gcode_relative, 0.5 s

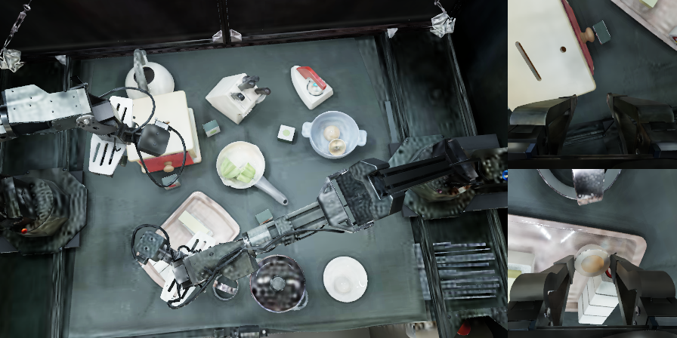R -167 128 32, 3 26 -97, -83 54 11, 36. L 80 227 162, -1 0 -100, -97 25 1, 34. Camera -191 -25 909, 27 -2 -96, -9 -100 -1

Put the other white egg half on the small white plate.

T1 G91 G1 X0.1 Y-0.1 Z23.8 A0.0 B0.0 C0.0 S0.0
T2 G91 G1 X0.0 Y0.0 Z0.0 A0.0 B0.0 C0.0 S33.0
